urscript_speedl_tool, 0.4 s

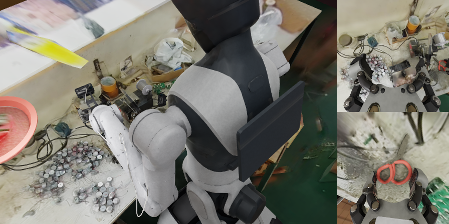R 30 1124 904, -33 94 2, 1 -2 100, 93. L -318 870 723, -42 59 69, 85 -2 53, 121. Camera 1132, 0 78 63, 100 0 0

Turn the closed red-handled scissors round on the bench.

speedl(in_tool([-0.012, -0.020, -0.006, -0.40, 0.00, 1.09]), a=5) # right
rq_move(146) # right
speedl(in_tool([0.000, 0.000, 0.000, 0.00, 0.00, 0.00]), a=5) # left
rq_move(0) # left
